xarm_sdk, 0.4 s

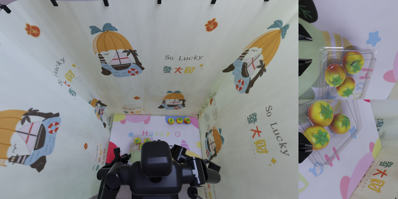R 244 -9 108, 49 62 -61, 79 -62 0, 0. L 129 241 116, 43 -36 -83, 2 -91 41, 31. Camera 55 16 1454, 44 1 -90, -3 -100 -2
right.set_servo_cartesian([244.2, -8.7, 108.2, -179.8, -52.0, 51.8])
right.set_gripper_position(0)
left.set_servo_cartesian([129.3, 240.7, 115.6, 153.3, -22.6, 12.4])
left.set_gripper_position(243)

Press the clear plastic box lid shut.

right.set_servo_cartesian([205.2, 40.0, 117.5, -179.9, -52.2, 51.7])
left.set_servo_cartesian([129.8, 240.9, 116.4, 153.4, -22.8, 12.4])
left.set_gripper_position(251)
